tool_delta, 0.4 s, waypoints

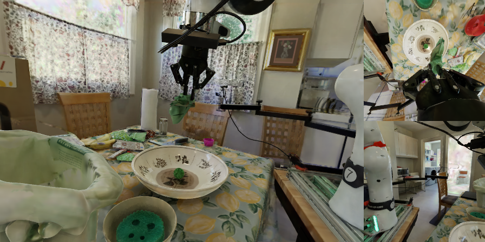R 26 38 554, -2 97 23, -94 -10 32, 21. Camera 346, 2 22 98, 100 -8 0

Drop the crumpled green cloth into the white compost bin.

R635540408501511447479
